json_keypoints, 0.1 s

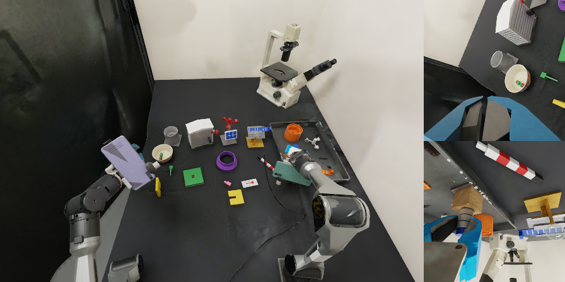R 498 -401 87, 65 -32 -69, 45 89 1, 28. L 330 258 270, 87 -15 -47, -49 -43 -76, 52. Camera -112 -6 858, 66 1 -75, 1 -100 -1
{"right": {"points": [419.5, -363.0, 169.6, 487.2, -422.8, 87.0, 508.8, -379.7, 87.6]}, "left": {"points": [225.7, 276.6, 326.0, 312.5, 242.6, 242.3, 347.6, 273.6, 297.2]}}

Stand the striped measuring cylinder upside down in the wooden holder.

{"right": {"points": [419.8, -362.8, 161.1, 488.6, -417.6, 77.2, 505.5, -383.9, 77.6]}, "left": {"points": [225.7, 276.5, 326.0, 312.3, 242.3, 242.0, 347.8, 273.7, 297.6]}}
